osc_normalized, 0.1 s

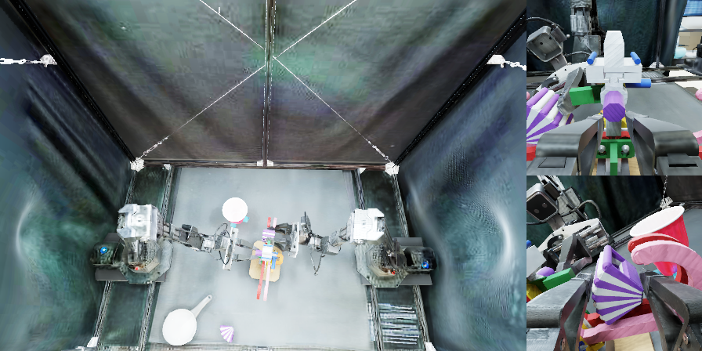R 76 -19 117, 17 98 10, 88 -11 -47, 43. L 0 28 133, -15 -99 -2, -99 15 0, 19. Camera -219 16 1240, 44 -1 -90, 1 -100 1

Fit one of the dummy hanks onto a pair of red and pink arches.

[0.002, -0.009, -0.003, 0.000, 0.000, 0.000, 1.00, 0.000, 0.000, 0.000, 0.000, 0.000, 0.000, 0.72]
